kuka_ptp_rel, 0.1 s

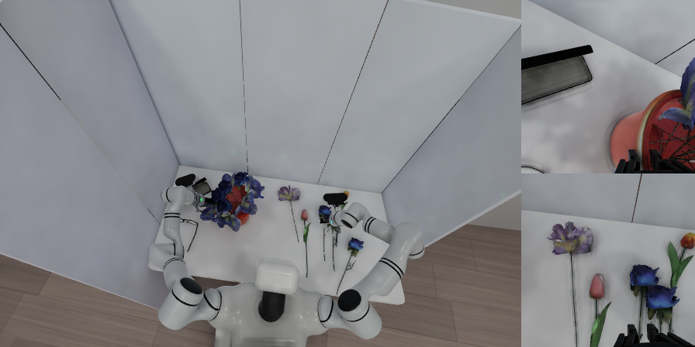R joints 60 56 -161 -90 80 41 48, 417 -265 149, 32 6 -94, 9 -100 -4, 19. L joints -40 -98 67 59 134 85 -189, 473 270 157, 34 -31 -89, 16 -91 38, 21. Camera -92 32 1361, 53 2 -85, 5 -100 1

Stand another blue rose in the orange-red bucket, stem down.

R: PTP_REL {A1 -0.28, A2 2.25, A3 -0.12, A4 6.50, A5 4.25, A6 3.07, A7 -5.04}
R: GRIP(20.1)
L: GRIP(0.0)
